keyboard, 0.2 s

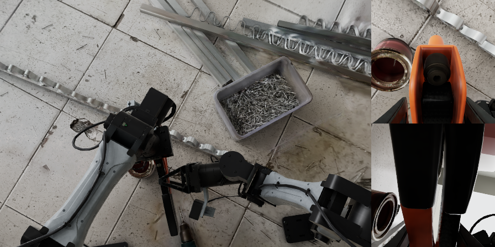R -48 906 56, -98 17 -10, -15 -97 -18, 37. L -71 888 129, 15 99 0, 97 -15 19, 49. Camera 1049, 0 98 21, 100 0 0

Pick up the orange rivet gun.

R> x37 L> r1 x1
